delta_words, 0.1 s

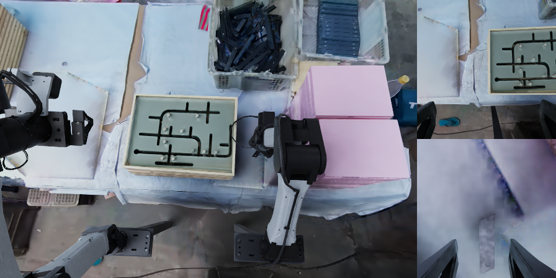R 213 970 257, 12 98 18, 79 1 -61, 49. L -312 489 185, 2 87 50, 100 1 -6, 98. Camera 1006, -1 96 28, 100 1 0

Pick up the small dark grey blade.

R right 1 down 9 near 1 tipaway 0 close 1 L right 0
